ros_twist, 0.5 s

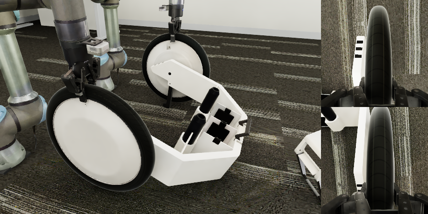R 469 -374 390, 0 9 -100, -4 -100 -9, 46. L 503 360 387, 0 -7 -100, 4 100 -7, 46. Camera 888 -900 707, -30 82 -49, 94 35 0

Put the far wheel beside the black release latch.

right_twist: {linear: {x: -0.001, y: 0.002, z: 0.000}, angular: {x: 0.00, y: 0.00, z: 0.00}}
right_gripper: {position: 0.064}
left_twist: {linear: {x: 0.002, y: 0.000, z: 0.002}, angular: {x: 0.01, y: -0.01, z: 0.00}}
left_gripper: {position: 0.064}
